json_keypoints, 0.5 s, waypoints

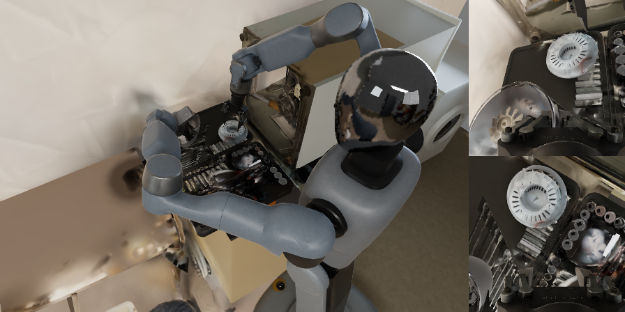R 563 -129 213, 11 13 -99, -96 -23 -14, 60. L 673 -30 177, 25 -64 -73, -89 14 -43, 11. Camera -125 568 1133, 46 -48 -75, -72 -69 0
{"right": {"points": [549.1, -144.8, 331.4, 601.2, -120.1, 218.8, 524.5, -138.8, 207.5]}, "left": {"points": [643.7, 45.9, 265.2, 659.6, -28.1, 170.8, 687.0, -32.5, 183.9]}}

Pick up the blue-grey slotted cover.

{"right": {"points": [574.1, -168.9, 309.0, 623.2, -165.1, 192.4, 543.8, -155.5, 186.9]}, "left": {"points": [648.3, 43.4, 230.7, 671.0, -33.4, 140.8, 689.0, -35.4, 149.2]}}
